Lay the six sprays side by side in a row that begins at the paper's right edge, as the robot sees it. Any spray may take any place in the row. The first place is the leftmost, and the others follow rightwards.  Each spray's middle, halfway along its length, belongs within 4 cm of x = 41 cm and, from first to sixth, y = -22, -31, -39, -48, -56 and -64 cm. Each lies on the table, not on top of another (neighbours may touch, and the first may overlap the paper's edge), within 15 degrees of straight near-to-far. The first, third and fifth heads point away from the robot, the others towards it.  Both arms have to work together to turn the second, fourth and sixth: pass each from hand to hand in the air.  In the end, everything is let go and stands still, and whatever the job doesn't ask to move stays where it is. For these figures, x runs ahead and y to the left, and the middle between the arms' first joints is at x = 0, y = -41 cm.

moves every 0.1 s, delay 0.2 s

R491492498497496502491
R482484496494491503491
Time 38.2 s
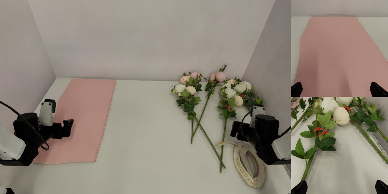C542 R611659383516547587598503480093 L414654386517535592598496483093

R469475494490485505482
R460465496490482507488
R451473496487479507480
R448488490484478507487
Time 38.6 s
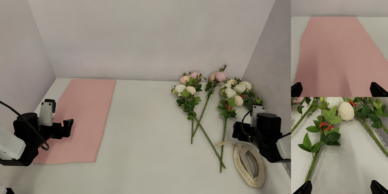C542 R606654382507553585599506488074 L414654386517535592598496483093

R460502487484483505491
R460507485484484505487
R458502488487483505487
R463494494491485505492
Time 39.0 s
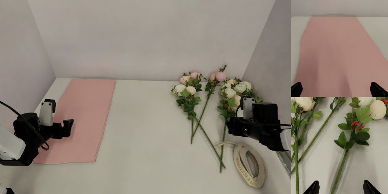C542 R593653378489565576599511504057 L414654386517535592598496483093

R464496496492486506487
R469502496492487505488
R470506495492487505492
R473506496493489504500
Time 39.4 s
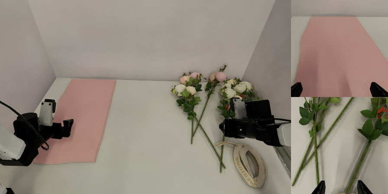C542 R583653376476570567597517516037 L414654386517535592598496483093

R477502499495490504491
R480499502497491503491
R482498503498492503493
R484498503499493502500
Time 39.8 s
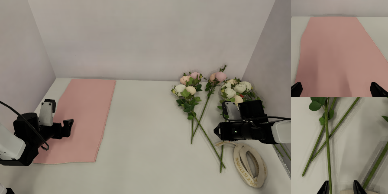C542 R577657373468575559595523522029 L414654386517535592598496483093

R484498503499493502500
R485497504500493502500
R485497504500493502500
R487495504500494502500
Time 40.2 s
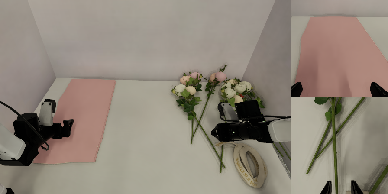C542 R574659373465576555593525526028 L414654386517535592598496483093

R489493505501495502500
R492492506502496501500
R493492506502497501500
R494492506502497501500
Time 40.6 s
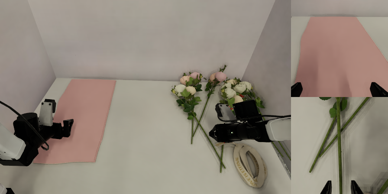C542 R572660372463576553592526528028 L414654386517535592598496483093

R494492506502497501500
R495493506
R496497503
hold
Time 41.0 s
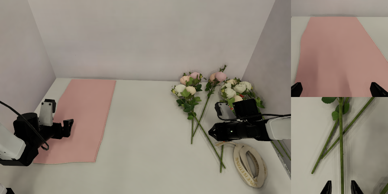C542 R571658374461575554592527530028 L414654386517535592598496483093

R499502499
hold
hold
hold
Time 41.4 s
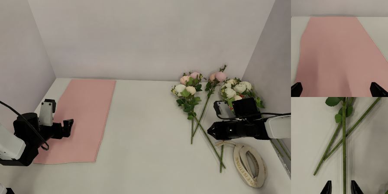C542 R570658374460575553591527531028 L414654386517535592598496483093

R499505503501501495500
R498511505502502490500
R496518510504502485500
R498520515506503482500
R501518520507504484500
R504514523508505488500
R505508521508505492500
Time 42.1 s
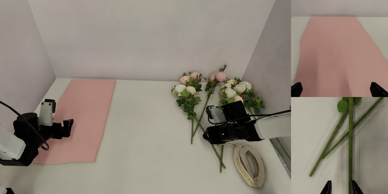C542 R567667373469581550593515533028 L414654386517535592598496483093

R505505518508505495500
R504502514507504497500
R503500513507503498500
R504500510506503499500
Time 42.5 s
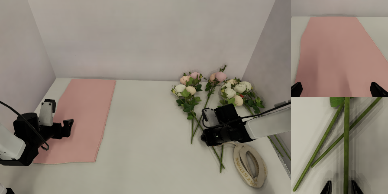C542 R567671376474581552594509532028 L414654386517535592598496483093

R504501508504503499500
R505501506503503498500
R505501504503503498500
R506501503502503498500
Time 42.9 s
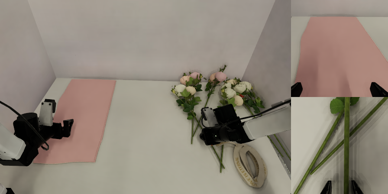C542 R567671378474580555594509532028 L414654386517535592598496483093

R506501503502503498500
R506501503502503498500
R505501502502502498500
R504501501501502499472
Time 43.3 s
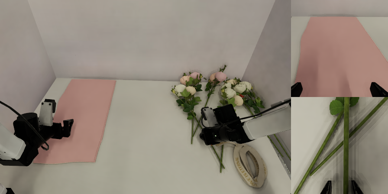C542 R567671378475579555594508532028 L414654386517535592598496483093

R503501500501501499472
R502501499500501500485
R502501498
R501501498
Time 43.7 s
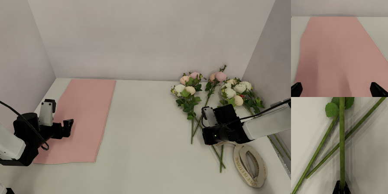C542 R568671379477579557595506530005 L414654386517535592598496483093

R501501498
R495489497504500501496
R490477496508500503496
R486456495510500503496
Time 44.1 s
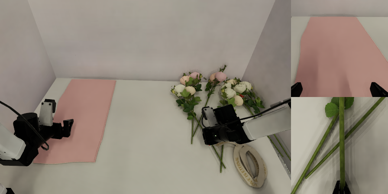C542 R568671379477578557595506530005 L414654386517535592598496483093

R483436496512500504496
R484422503512501505496
R488423503509502504496
R494447504504503502496
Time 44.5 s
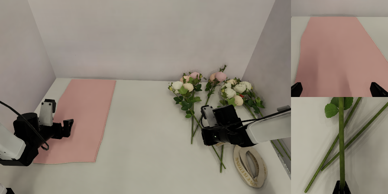C542 R563660376474572564594505533005 L414654386517535592598496483093

R497469502
R500487499
R500492498
R498488501
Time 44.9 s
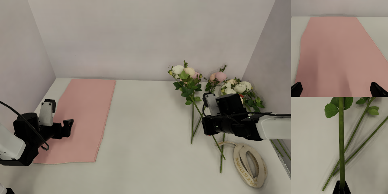C542 R562649377474570566595504532005 L414654386517535592598496483093

R497486503
R497485504
R497485505503500502496
R498488503503500502496
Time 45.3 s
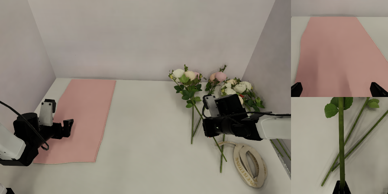C542 R562649377475572565595504531005 L414654386517535592598496483093

R499494501
hold
hold
hold
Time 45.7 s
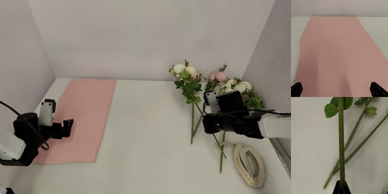C542 R562646378474569567595505531004 L414654386517535592598496483093

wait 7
R485503499498500502496
R470503498497501504496
R470503499497501504496
R465504502497503505496
R467505503496505505496
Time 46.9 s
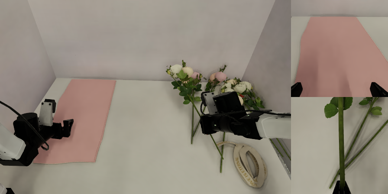C542 R554646376470569566594508533004 L414654386517535592598496483093

R461506503496506505496
R456505502495506506496
R456506501495506506496
R459507501494507505496
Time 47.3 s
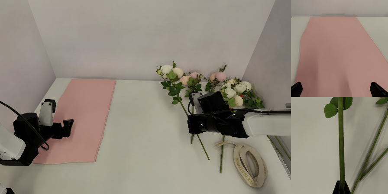C542 R541646376467569565594515532004 L414654386517535592598496483093

R460509501494507505496
R460510500494507504496
R460511499494507504496
R460511499494507504496
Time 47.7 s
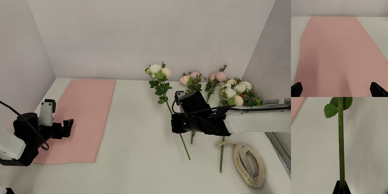C542 R526646376463568563593523529004 L414654386517535592598496483093

R461512499494507504496
R461512500495507504496
R461512500495507504496
R460513500495507503496
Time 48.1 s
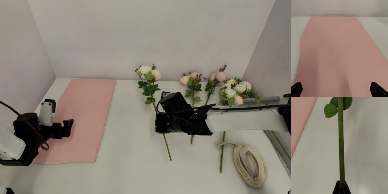C542 R511646375460568562592531525004 L414654386517535592598496483093

R460512500495507503496
R461513500495507502496
R462514499495507501496
R462515499495507500496
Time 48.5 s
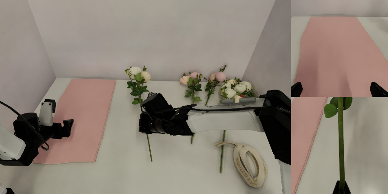C542 R496646375457566561590538522004 L414654386517535592598496483093

R463516499495507499496
R463517499495507498496
R465518499495507497496
R466521499495507497496
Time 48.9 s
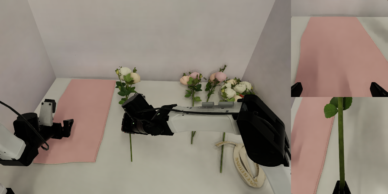C542 R480646374455565561588544517004 L414654386517535592598496483093

R467524498495507496496
R472526497496506495496
R478538497496506494496
R486546497496505493496
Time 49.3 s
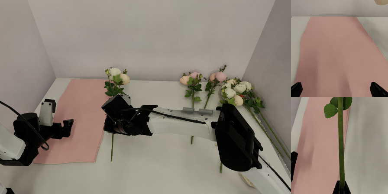C542 R464647374454564561586549513004 L414654386517535592598496483093

R494546499497505492496
R502547501497504492496
R507541501498504493496
R507534502499503494496
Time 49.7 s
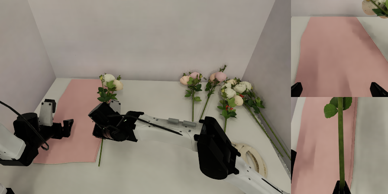C542 R458656373456567560587548510004 L414654386517535592598496483093

R506531503500503495496
R505532502500502495496
R505529502500502496496
R505525502501502496496
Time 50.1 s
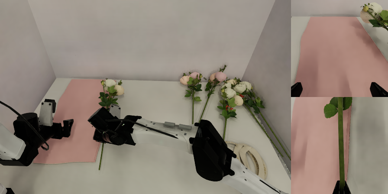C542 R458661373458568560588547509004 L414654386517535592598496483093

R505524502501502497496
R506527502501502496496
R507532501500502495496
R508532501500502495496
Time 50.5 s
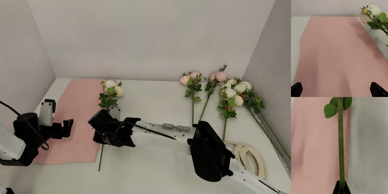C542 R457663373457567560587548509004 L414654386517535592598496483093

R508531500500502495496
R509529500500502494496
R508526500500501494496
R508524500500501494496
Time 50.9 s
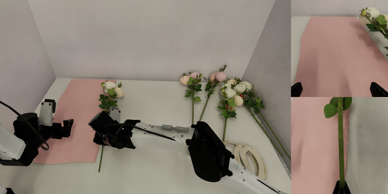C542 R457665373457567560587548509004 L414654386517535592598496483093

R508523500500501495496
R508523501500502495496
R508522500499501495496
R506517500499501495496
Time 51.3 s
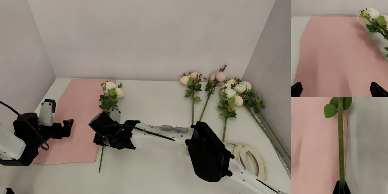C542 R458666373458567561588547508004 L414654386517535592598496483093

R504508500
R503500500
R502501500
R502501500
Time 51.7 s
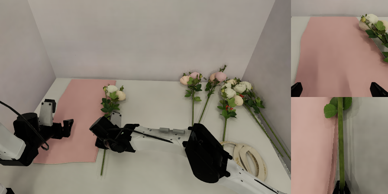C542 R459670373460568561589545508005 L414654386517535592598496483093

R502501500
R502501500
hold
hold
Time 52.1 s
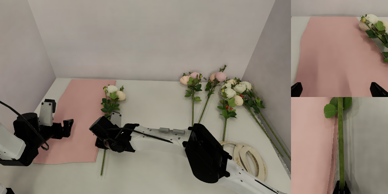C542 R459670373461569561589544508005 L414654386517535592598496483093

R500500500500500500516
R500501500500500501516
R500501500500500501514
R502503499
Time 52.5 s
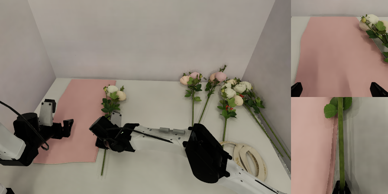C542 R459670373461569561589544508018 L414654386517535592598496483093

R502504499
R502504499
R501496499
R501488499500500501500
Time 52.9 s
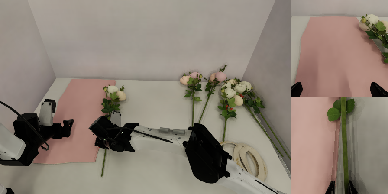C542 R459670374460568562589545508019 L414654386517535592598496483093

R499477499500499503506
R498467500501499504506
R500454500501499505507
R501443498502499506500
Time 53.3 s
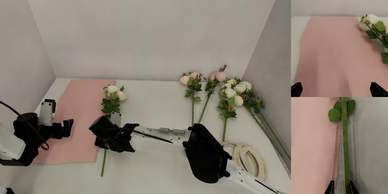C542 R458669374460567562589545508024 L414654386517535592598496483093

R512435501502500504500
R520426504502501503500
R514430507503501505500
R521437512503502504500
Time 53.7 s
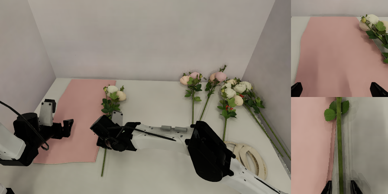C542 R463666372463571561591541507027 L414654386517535592598496483093

R529450516503502501500
R539463515502502497500
R541463517503502496500
R541459518504502496500
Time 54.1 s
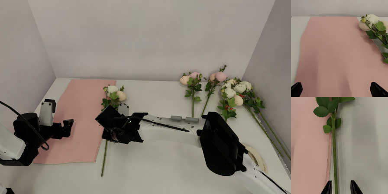C542 R472660374468573561592538503027 L414654386517535592598496483093

R540456518504502497500
R526456514505501499500
R528459515505501499500
R530462515505501497500
